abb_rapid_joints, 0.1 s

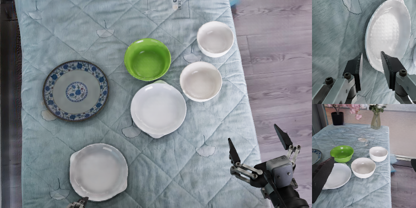R joints -101 75 33 127 12 -9 -5, 423 -197 263, 95 17 -25, 18 -98 2, 100. L joints 93 -80 -33 -116 -96 23 -42, 348 183 55, 58 -28 -77, 69 -33 64, 25. Camera 153 34 1208, 35 -4 -94, -12 -99 0
T_ROB_R: MoveAbsJ [-101.0,75.2,33.4,126.7,11.5,-9.3,-4.6], vmax, fine, tool0;
T_ROB_R: g_MoveTo 100.4;
T_ROB_L: MoveAbsJ [92.9,-80.5,-33.2,-115.7,-95.8,23.0,-42.2], vmax, fine, tool0;
T_ROB_L: g_MoveTo 25.1;

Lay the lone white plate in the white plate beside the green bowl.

T_ROB_L: MoveAbsJ [92.3,-80.5,-32.9,-114.7,-95.5,22.9,-41.8], vmax, fine, tool0;
T_ROB_L: g_MoveTo 24.6;
